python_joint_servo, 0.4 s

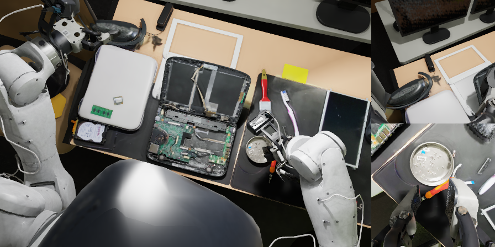R joints -56 -44 54 -108 -34 -23 87, 378 -200 119, 10 24 -96, 89 -46 -2, 33. L joints 83 -86 -123 -127 51 -33 -63, 458 338 356, 93 -27 -25, -28 -96 1, 120. Camera 190 -8 1045, 16 7 -99, 41 -91 0
right.servo_j([-0.981, -0.767, 0.943, -1.880, -0.596, -0.404, 1.519])
right.gripper.move(0.033)
left.servo_j([1.447, -1.492, -2.138, -2.220, 0.886, -0.576, -1.099])
left.gripper.move(0.120)

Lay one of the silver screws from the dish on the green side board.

right.servo_j([-0.755, -0.752, 0.588, -1.839, -0.598, -0.466, 1.531])
right.gripper.move(0.010)
